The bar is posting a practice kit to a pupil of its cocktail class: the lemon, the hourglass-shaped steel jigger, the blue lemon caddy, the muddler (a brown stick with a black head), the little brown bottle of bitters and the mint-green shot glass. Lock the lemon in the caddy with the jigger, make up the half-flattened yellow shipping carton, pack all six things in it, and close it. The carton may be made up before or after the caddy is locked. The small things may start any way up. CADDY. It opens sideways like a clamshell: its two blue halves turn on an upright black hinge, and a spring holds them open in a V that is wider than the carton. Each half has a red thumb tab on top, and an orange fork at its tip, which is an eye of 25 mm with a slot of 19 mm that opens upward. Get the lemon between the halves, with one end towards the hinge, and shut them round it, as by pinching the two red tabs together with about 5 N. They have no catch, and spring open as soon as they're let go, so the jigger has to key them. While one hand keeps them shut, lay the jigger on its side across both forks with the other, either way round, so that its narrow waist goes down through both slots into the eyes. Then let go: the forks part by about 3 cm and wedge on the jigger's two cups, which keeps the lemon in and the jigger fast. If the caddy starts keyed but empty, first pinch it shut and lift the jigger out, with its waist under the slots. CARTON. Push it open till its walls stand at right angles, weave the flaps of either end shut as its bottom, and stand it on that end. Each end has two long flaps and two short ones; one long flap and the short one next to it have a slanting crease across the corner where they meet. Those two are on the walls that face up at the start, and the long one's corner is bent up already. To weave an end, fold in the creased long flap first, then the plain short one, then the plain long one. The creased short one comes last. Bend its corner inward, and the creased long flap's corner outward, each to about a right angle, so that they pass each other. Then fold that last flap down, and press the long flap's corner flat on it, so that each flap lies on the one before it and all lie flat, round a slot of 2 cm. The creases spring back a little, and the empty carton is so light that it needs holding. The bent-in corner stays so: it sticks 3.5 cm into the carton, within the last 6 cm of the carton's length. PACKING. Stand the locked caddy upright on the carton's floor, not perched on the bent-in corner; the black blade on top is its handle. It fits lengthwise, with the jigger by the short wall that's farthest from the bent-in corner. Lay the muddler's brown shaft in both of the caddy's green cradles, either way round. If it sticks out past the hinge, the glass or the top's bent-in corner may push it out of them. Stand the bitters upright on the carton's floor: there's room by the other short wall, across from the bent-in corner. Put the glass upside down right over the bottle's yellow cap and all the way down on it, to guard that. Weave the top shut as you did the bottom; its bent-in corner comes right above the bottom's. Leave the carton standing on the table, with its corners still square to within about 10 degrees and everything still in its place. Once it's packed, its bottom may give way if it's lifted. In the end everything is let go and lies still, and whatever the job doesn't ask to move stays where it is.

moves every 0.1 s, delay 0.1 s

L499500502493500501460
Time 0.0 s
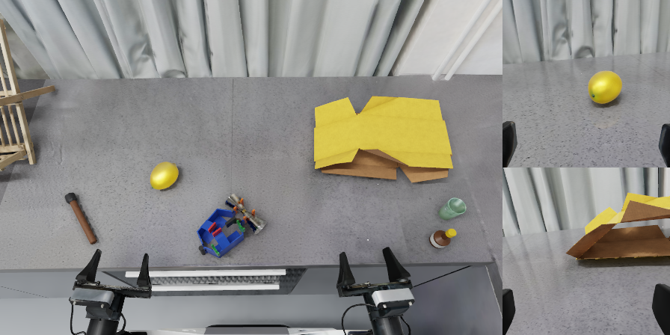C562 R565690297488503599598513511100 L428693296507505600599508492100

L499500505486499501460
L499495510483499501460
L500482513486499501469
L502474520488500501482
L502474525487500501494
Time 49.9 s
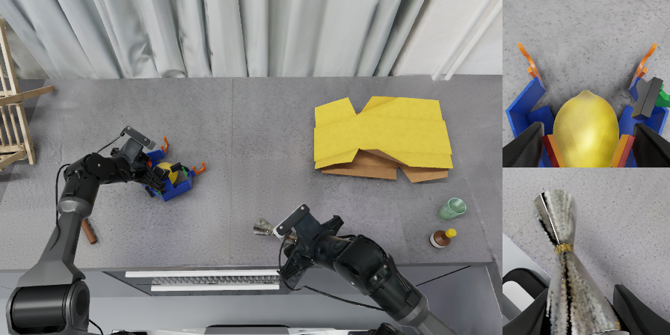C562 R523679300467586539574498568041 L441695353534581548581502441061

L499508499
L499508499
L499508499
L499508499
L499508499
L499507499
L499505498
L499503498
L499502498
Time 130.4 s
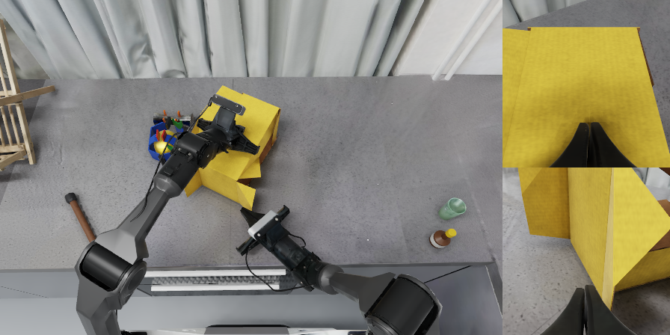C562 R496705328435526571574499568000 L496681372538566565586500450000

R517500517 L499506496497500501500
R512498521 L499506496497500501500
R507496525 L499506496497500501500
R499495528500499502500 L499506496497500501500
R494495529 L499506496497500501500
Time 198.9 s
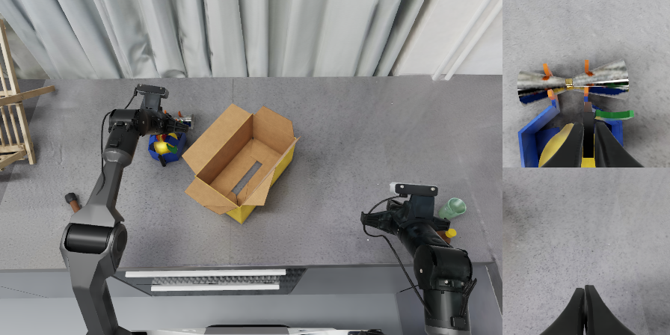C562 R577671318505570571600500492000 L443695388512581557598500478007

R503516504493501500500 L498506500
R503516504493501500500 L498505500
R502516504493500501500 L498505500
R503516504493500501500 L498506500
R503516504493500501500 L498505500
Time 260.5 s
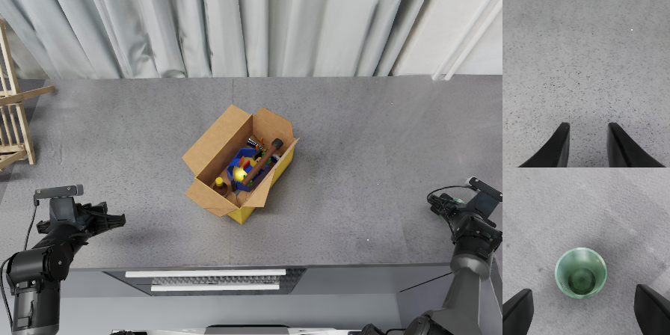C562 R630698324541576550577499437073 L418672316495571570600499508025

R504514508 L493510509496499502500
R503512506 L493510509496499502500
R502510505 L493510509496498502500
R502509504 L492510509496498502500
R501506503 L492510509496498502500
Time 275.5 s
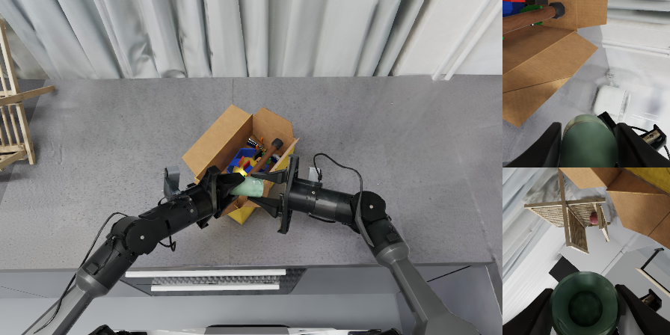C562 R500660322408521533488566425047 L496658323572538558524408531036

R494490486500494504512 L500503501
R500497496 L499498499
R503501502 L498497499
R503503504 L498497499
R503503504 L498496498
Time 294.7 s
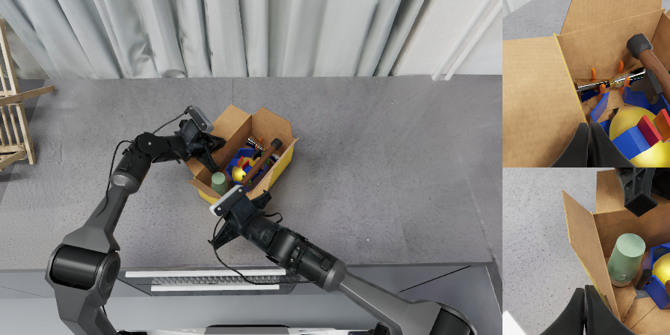C562 R485680320444559557571500570000 L484686366566559546556502417000

R510462514511500507500 L498514496496501502500
R507465517511500507500 L498514496496501502500
R505467519511501507500 L498514496496501502500
R502469520511501507500 L498514496496501502500
R499472520511501507500 L498514496496501502500
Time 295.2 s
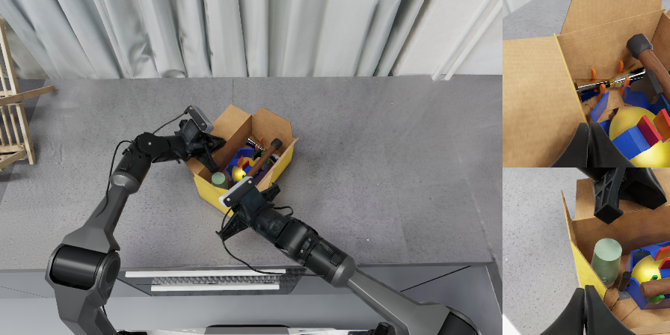C562 R489677324445558559573500568000 L484686366566559546556502417000

R495477520511501507500 L498514496496501502500
R492481519511501507500 L498513496497501502500
R492479515511500506500 L498513496497501502500
R493476511511498506500 L498512496497501502500
R496464507511498505500 L498512496497501502500
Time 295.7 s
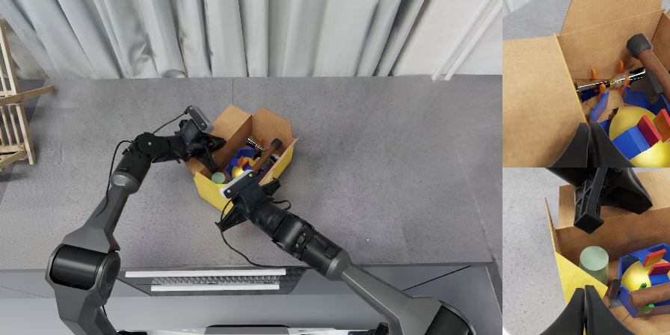C562 R489678329447557563576500564000 L484686366566559546556502417000

R499453506510498504500 L498512496497501502500
R506455503507498501500 L499512496497501502500
R514462499504497498500 L499512496497501502500
R520472497501497496500 L499512496497501502500
R522476496501497495500 L498512496497501502500
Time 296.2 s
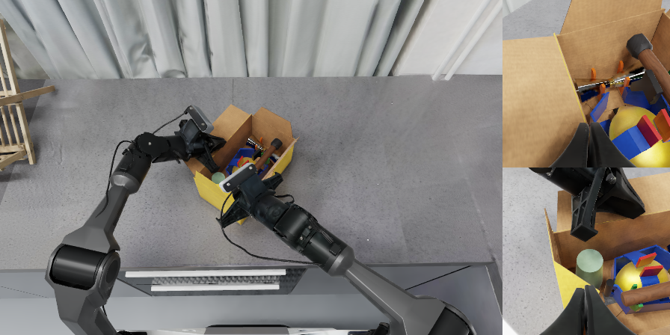C562 R491674329450563559576499565000 L484686366566559546556502417000

R521479496501497496500 L498512496497501502500
R519480497501497497500 L498512496497501502500
R517480499502497498500 L498512496497501502500
R515480500503497499500 L498512496497501502500
R513485504505498501500 L498512496497501502500
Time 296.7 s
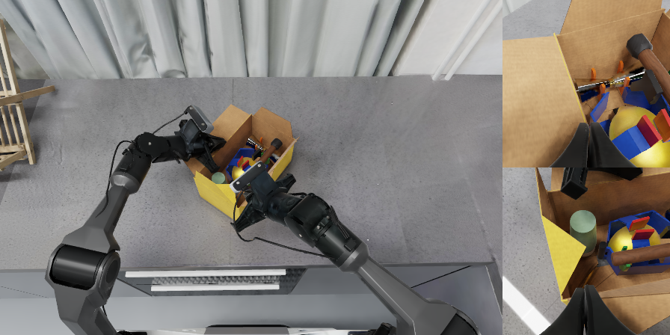C562 R499675324455575548573499569000 L484686366566559546556502417000

R512491507507499503500 L499512496497501502500
R512495509509500504500 L499512496497501502500
R512498509509501504500 L498512496497501502500
R510498511510501504500 L498512497497501502500
R509497513510501504500 L498512496497501502500
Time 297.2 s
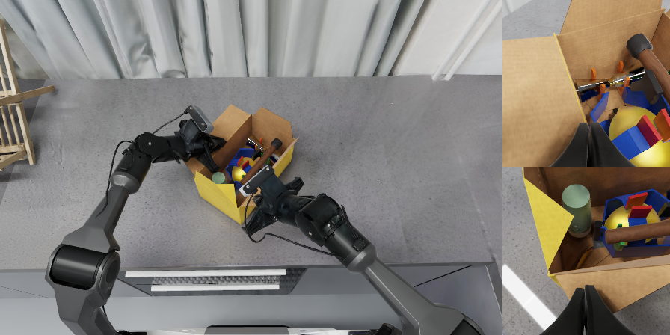C562 R504680323455577545571500570000 L484686366566559546556502417000

R508499516510501504500 L498512496497501502500
R507501519509501503500 L498512496497501502500
R505496517509501503500 L499512496497501502500
R503492515509501503500 L499512496497501502500
R504474514508502503500 L498512496497501502500
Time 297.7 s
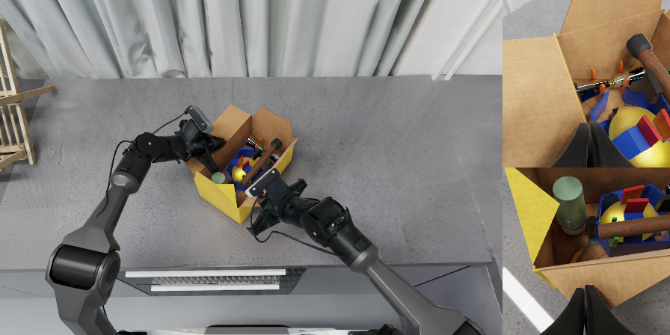C562 R506683325454576546571500571000 L484686366566559546556502417000

R506458514508502503500 L498512497497501502500
R516439520509503504500 L498512497497501502500
R526429525510504506500 L498512496497501502500
R541438536513506509500 L499512496497501502500
R550451543516508510500 L499512496497501502500
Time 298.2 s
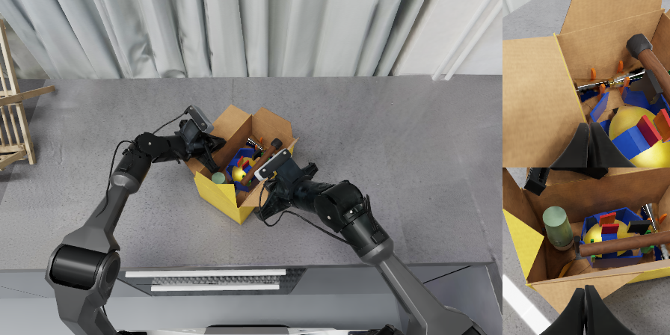C562 R511669330453573549573501569000 L484686366566559546556502417000

R553468546518510510500 L498512496497501502500
R553476545519511509500 L498512497497501502500
R542492537518510507500 L498512497497501502500
R533505529515509505500 L498512496497501502500
R521513519511507503500 L499512496497501502500
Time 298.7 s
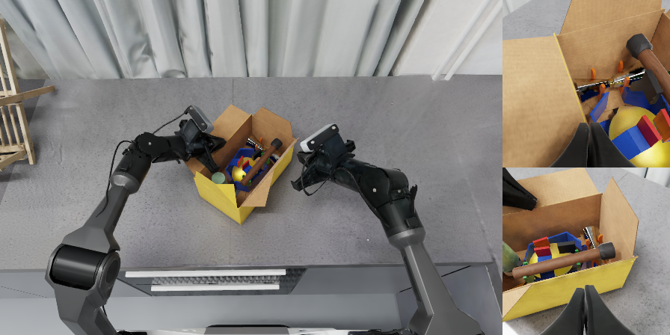C562 R530667346451561562579502561000 L484686366566559546556502417000

R514515513509506502500 L499512496497501502500
R509505510508505501500 L498512496497501502500
R508495509508505501500 L498512497497501502500
R508488508507505501500 L498512497497501502500
R508487507506505501500 L498512496497501502500
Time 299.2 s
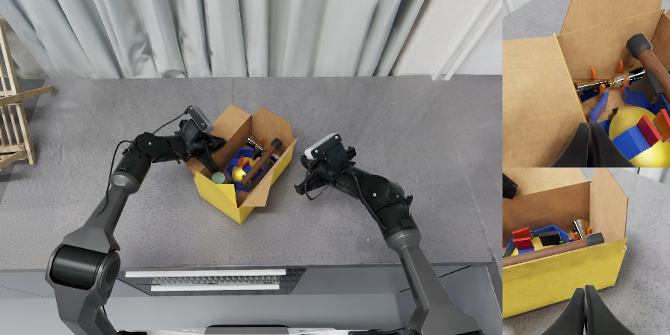C562 R532674347451559564580501561000 L484686366566559546556502417000

R507488507506505501500 L499512496497501502500
R507488507506505501500 L499512496497501502500
R507488506506504501500 L498512496497501502500
R507488506506504501500 L498512497497501502500
R507488506506504501500 L498512497497501502500
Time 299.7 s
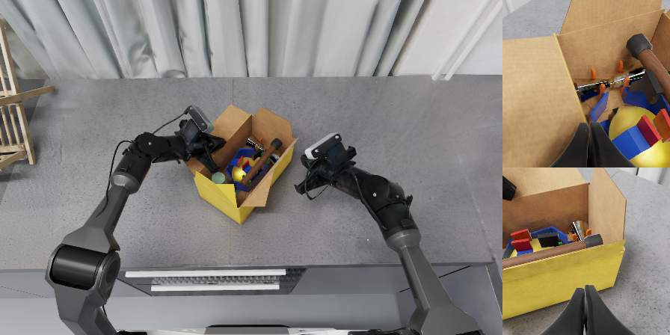C562 R532674347451559564580500561000 L484686366566559546556502417000

R508488506505505501500 L498512496497501502500
R508489506505505501500 L499512496497501502500
R508489506505505501500 L499512496497501502500
R508488506506504500500 L498512496497501502500
R508488506506504500500 L498512497497501502500
R508489506505505500500 L498512496497501502500
R508489506505505501500 L499512496497501502500
R507488506505504501500 L498512496497501502500
R507488506506504501500 L498512496497501502500
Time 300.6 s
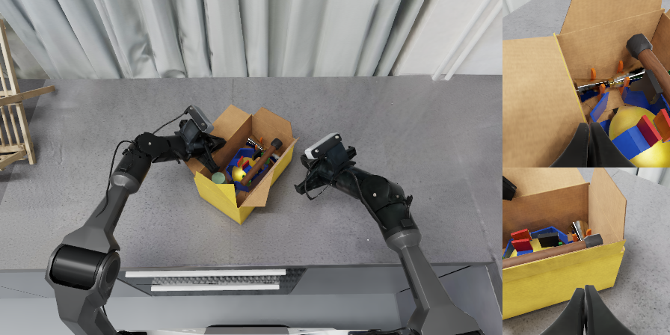C562 R532674347451559564580500561000 L484686366566559546556502417000

R507488506506504501500 L498512497497501502500
R507488506505504501500 L499512496497501502500
R508488506505505500500 L499512496497501502500
R508489506505505501500 L498512496497501502500
R507488506506504501500 L498512497497501502500
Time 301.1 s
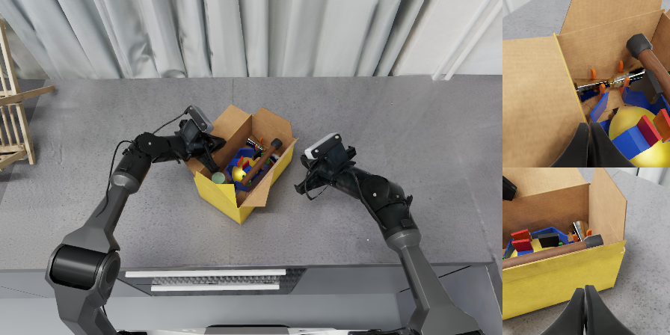C562 R532674347451559564580500561000 L484686366566559546556502417000

R507488506506504500500 L498512497497501502500
R507488506506504501500 L498512496497501502500
R505494513506506501500 L498512496497501502500
R503500519506507501500 L499512496497501502500
R498503523506507501500 L499512496497501502500
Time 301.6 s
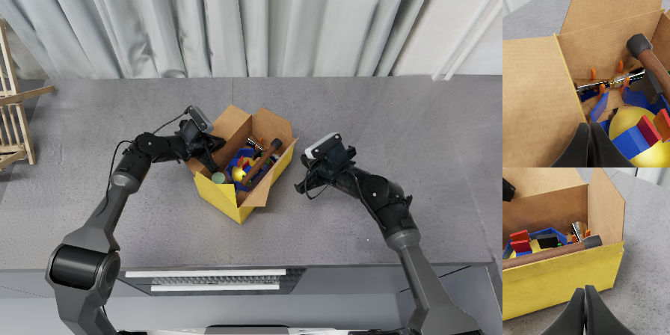C562 R532674348451558565580500560000 L484686366566559546556502417000

R495504523506506501500 L498512496497501502500
R490493521506505501500 L498512497497501502500
R487481520506504501500 L498512497497501502500
R485473519506504501500 L498512496497501502500
R484470518507504500500 L499512496497501502500
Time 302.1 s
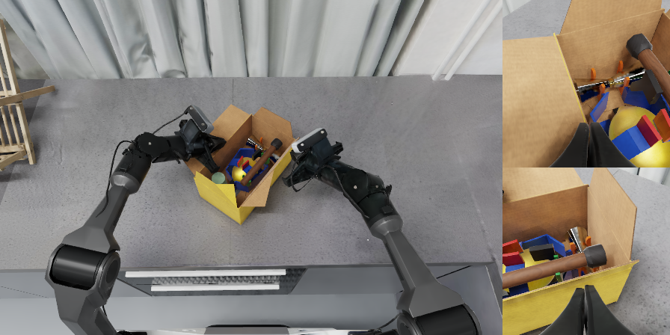C562 R525678355453559565581500558000 L484686366566559546556502417000

R482475517506503500500 L499512496497501502500
R480477516506503500500 L498512496497501502500
R480482515506503500500 L498512497497501502500
R480486514506503500500 L498512497497501502500
R482490512505502499500 L498512496497501502500
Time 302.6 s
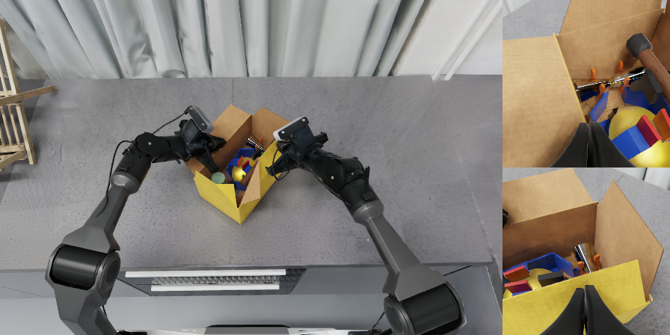C562 R516678359455563564582500557000 L484687366566559546556502417000

R482493510505501499500 L498512496497501502500
R485497507505501499500 L499512496497501502500
R486500505505501499500 L499512496497501502500
R492495505506501500500 L498512496497501502500
R496488506507501501500 L498512497497501502500
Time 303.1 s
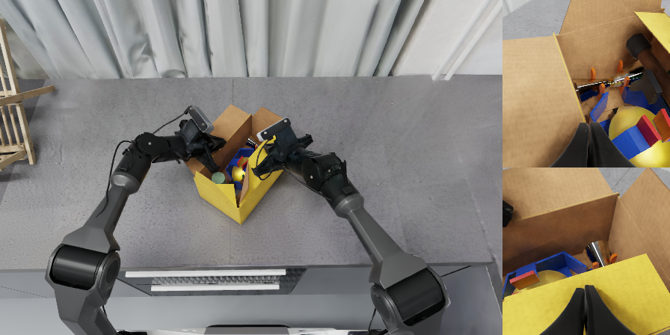C562 R510684360457567561582500558000 L484687366566559546556502417000

R515475503510502503500 L498512497497501502500
R531465499512502504500 L498512496497501502500
R545459501513503504500 L499512496497501502500
R553452507516505505500 L499512496497501502500
R554451515516506505500 L498512497497501502500
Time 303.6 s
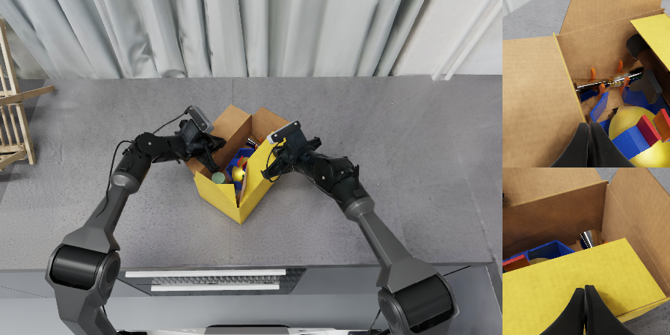C562 R518682359456566561582501558000 L484687366566559546556502417000

R553455521515506504500 L498512497497501502500
R546460531514506503500 L498512496497501502500
R539460539514505503500 L499512496497501502500
R521466546512503503500 L499512496497501502500
R507472548510501502500 L498512496497501502500
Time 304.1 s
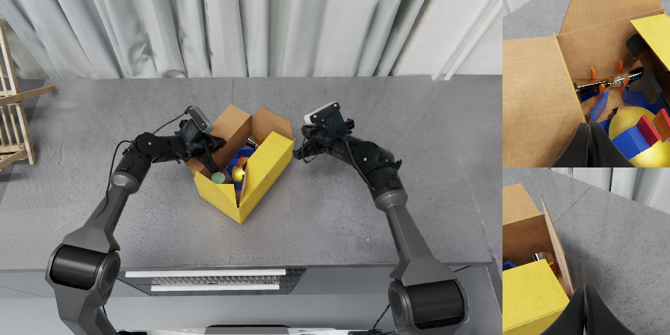C562 R535673372455556569584500554000 L484687366566559546556502417000

R487477542508500501500 L498512497497501502500
R474478536507500500500 L498512497497501502500
R476477516507501500500 L499512496497501502500
R480475497507501501500 L499512496497501502500
R486471486508502501500 L498512497497501502500
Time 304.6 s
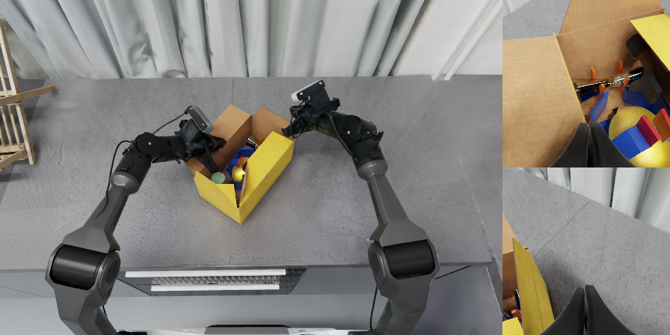C562 R526676383453558567582500558000 L484687366566559546556502417000

R491468483508503501500 L498512497497501502500
R491466483509503501500 L498512497497501502500
R490468482509502501500 L498512496497501502500
R489473482509501501500 L499512496497501502500
R489478483509501501500 L499512496497501502500
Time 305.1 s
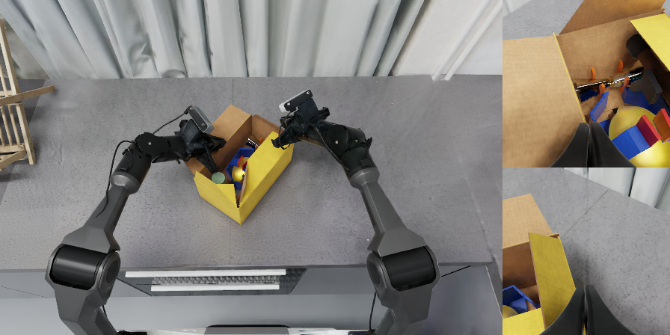C562 R520678376453561563580501559000 L484687366566559546556502417000

R492483487509501500500 L498512497497501502500
R494487489508501500500 L498512497497501502500
R497491493508501500500 L498512497497501502500
R499494495508500500500 L499512496497501502500
R500488497508500500500 L499512496497501502500
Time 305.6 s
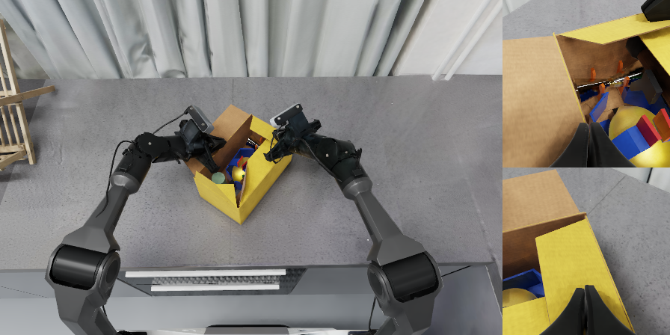C562 R516683370452563561579500561000 L484687366566559546556502417000

R501484499508501500500 L498512497497501502500
R503473493506503500500 L498512497497501502500
R504464487505504500500 L498512497497501502500
R504464480504505500500 L499512496497501502500
R504464477505506500500 L499512496497501502500
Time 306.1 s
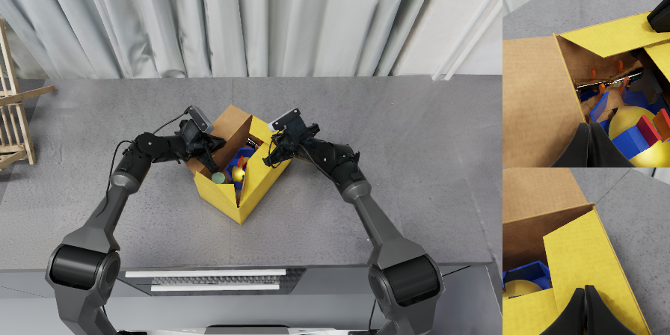C562 R515684367453565560579500562000 L484687366566559546556502417000

R503469475506506500500 L498512497497501502500
R503475474506506500500 L498512497497501502500
R503482484507505500500 L498512497497501502500
R504486495509504501500 L499512496497501502500
R505488503510503501500 L499512496497501502500
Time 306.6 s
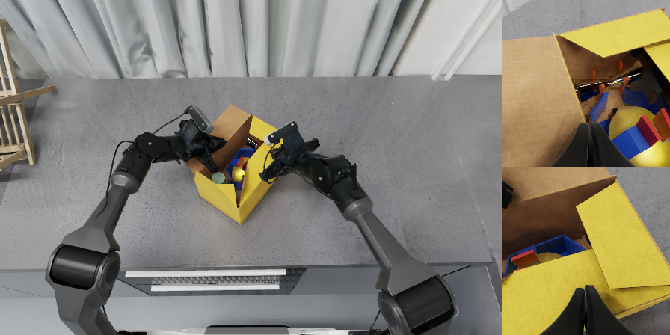C562 R515684355458570557581501558000 L484687366566559546556502417000

R504487507511503502500 L498512497497501502500
R504486508512502502500 L498512497497501502500
R503489508512502502500 L498512497497501502500
R503494506510501501500 L499512497497501502500
R504498505508501501500 L499512496497501502500
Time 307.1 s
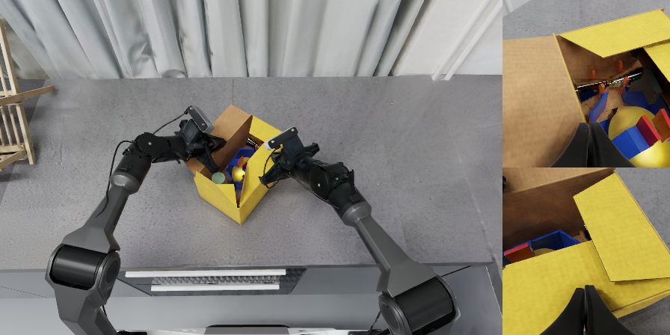C562 R515686356458568561582500557000 L484687366566559546555502417000

R504503505507501500500 L498512497497501502500
R504508504506501499500 L498512497497501502500
R505506503505501499500 L498512497497501502500
R505506502504501498500 L499512497497501502500
R505506501502501498500 L499512497497501502500
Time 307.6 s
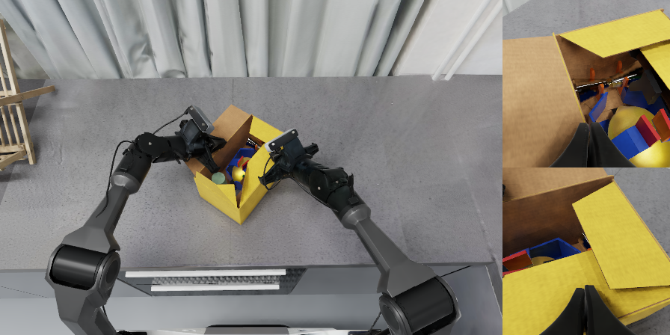C562 R514687357456563564582499557000 L484686366567559545555502417000

R506506500502501498500 L498512497497501502500
R506506500502501498500 L498512497497501502500
R506506500502501498500 L498512497497501502500
R506505500502501497500 L499512497497501502500
R506506500502501497500 L499512497497501502500
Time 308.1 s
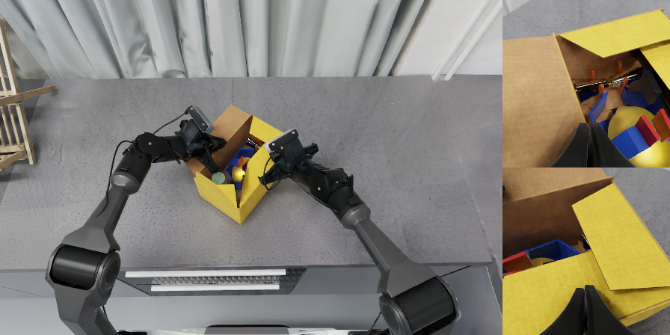C562 R514687357456563564582499557000 L484686366567559545555502417000

R506506500 L494494497497500502500
R506505500 L490477498497499501500
R505505500 L476468493498497501500
R505506500 L464458490501495499500
R506505500 L456456486504494497500
R506505500 L452459481505495496500
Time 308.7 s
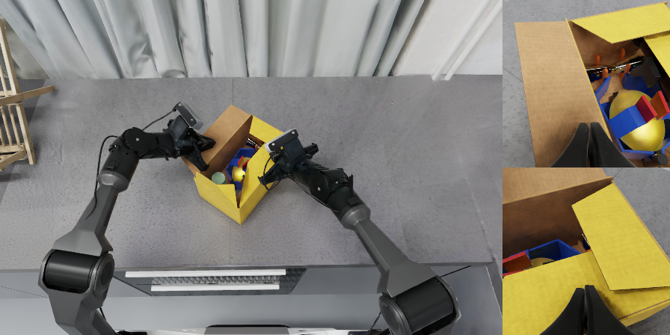C562 R514687357457563564582499557000 L475682363564564544559497419000

R505505500 L453479477504498496500
R505505500 L455495475503501495500
R506506500 L457507476504502494500
R506505500 L459512476505502493500
R506505500 L481520483506501493500
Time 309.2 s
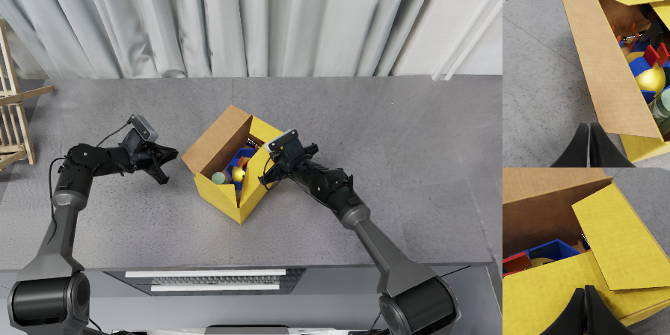C562 R514687357457563565582499557000 L453682354563562547562496422000

R505506500 L502526490506501493500
R506506500 L519521498505502495500
R506505500 L523513504505501497500
R506505500 L520503504504501497500
R506506500 L514498502502502497500
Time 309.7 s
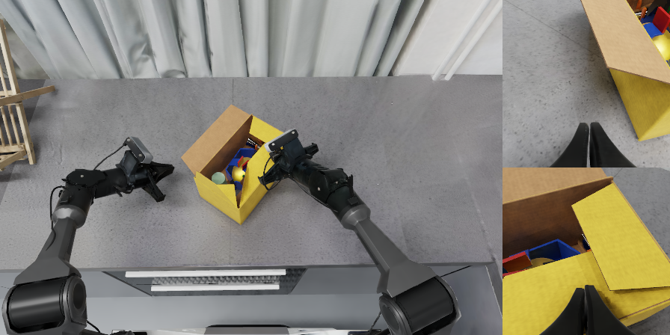C562 R514687357457563565582499557000 L451694351564558551563498422000

R506505500 L510494500501502496500
R506506500 L509493500501502496500
R506505500 L509493500501502496500
R505505500 L509493499501502496500
R505506500 L510493499501503496500
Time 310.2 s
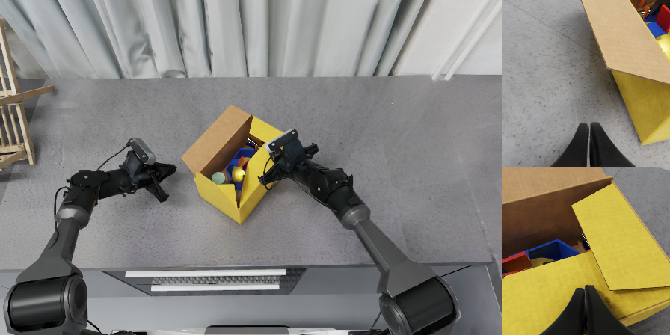C562 R514687357457563565582499557000 L452694351563558552564499423000

R505505500 L510493499501503496500
R506505500 L510492499501503496500
R506505500 L509492499501503496500
R506505500 L510492499501503496500
R505505500 L510492499501503496500
R505505500 L509492499501503496500
R505505500 L509492499501503496500
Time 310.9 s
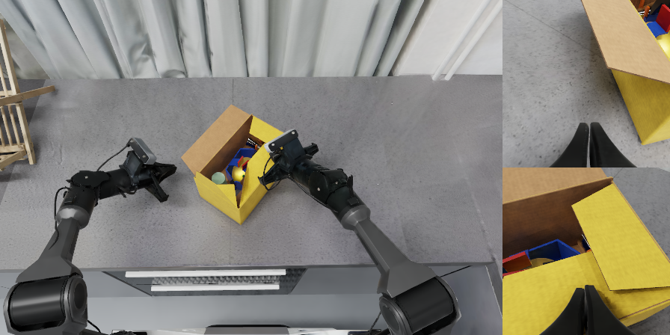C562 R514687357457563565582498557000 L452695351563558552564499423000

R505505500 L510492499501503496500
R505505500 L510492499501503496500
R505505500 L510492499501503496500
R505505500 L509492499500503496500
R505505500 L510492499500503496500
R505505500 L509492499501502497500
R505505500 L508492499501502497500
R505505500 L507492499501502497500
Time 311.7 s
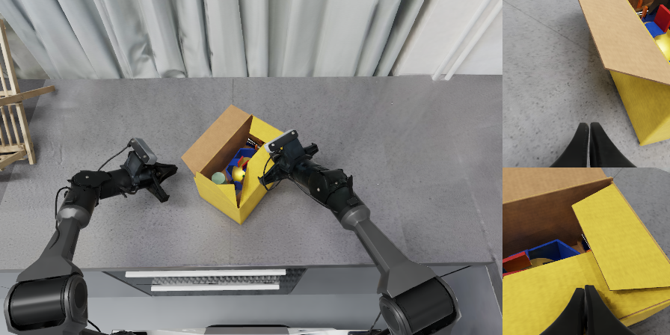C562 R514687357457563565582498557000 L452695351564558551563499422000

R505505500 L506492500501502497500
R505505500 L506492500501502497500
R505506500 L506492499501502497500
R505505500 L508484501503502496500
R505505500 L510476503505502495500
R505505500 L517481508504502495500
R505505500 L522488512504502496500
R505505500 L525496515503502497500
R505505500 L524502517502501497500
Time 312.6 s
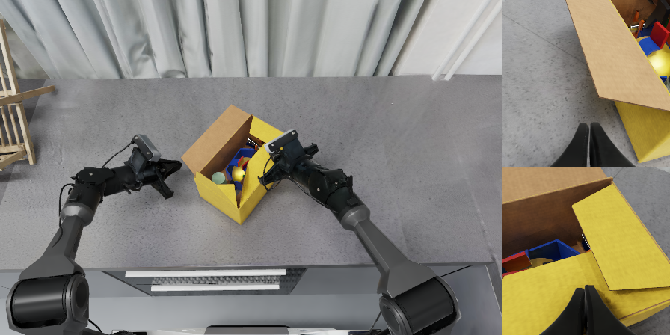C562 R514687357457562565582498557000 L456693354566555552562499422000

R505505500 L521494513502501498500
R505505500 L519485509503501498500
R505505500 L513473509502501500500
R505505500 L509467509500502502500
R505505500 L509465506500502503500
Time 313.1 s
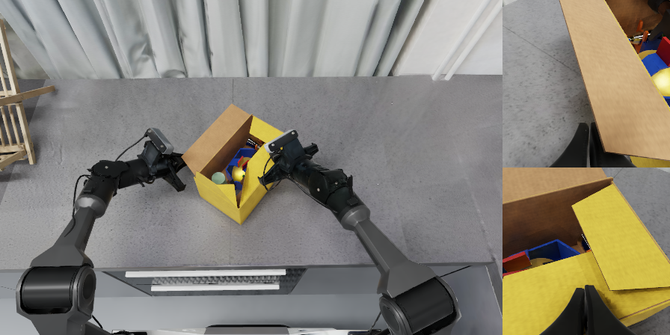C562 R514687358457562565582498557000 L462692359565555552563500422000

R505505500 L513465500499503503500
R505505500 L518467497499503503500
R505505500 L520468496500503503500
R505505500 L523469499500503502500
R505505500 L525469502501504502500
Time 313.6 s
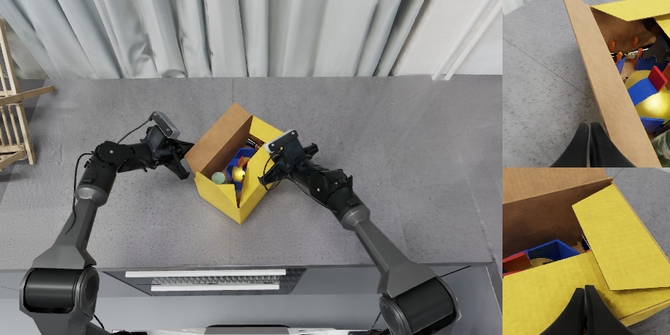C562 R514687358457562565582498557000 L466682360563560549561501421000

R505505500 L527472502501504502500
R505505500 L528477500502503502500
R505505500 L529481498502503501500
R505505500 L530483498502503500500
R505505500 L531486499503504500500
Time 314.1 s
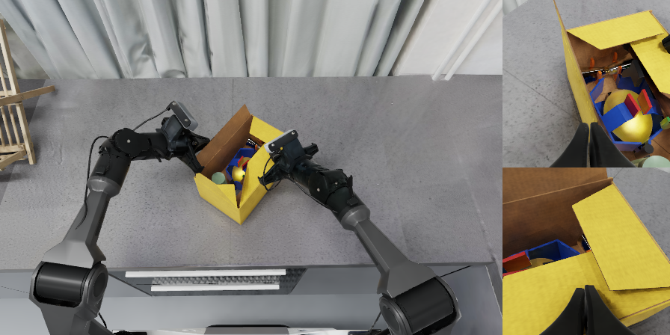C562 R514687358457562565582498557000 L477677360564564544556501417000

R505505500 L531489500503504501500
R505505500 L531492501503504501500
R505505500 L530494502503504501500
R505505500 L528498503503504500500
R505505500 L527501504503504500500
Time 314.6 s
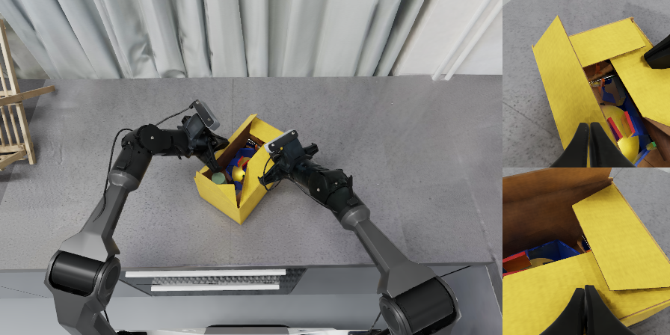C562 R514687358457562565582498557000 L487679360565566539551501414000

R505505499 L524504507504504501500
R505505500 L522505510504504501500
R505505500 L514499509505502500500
R505505500 L508493506505501500500
R505505499 L504474504506500499500
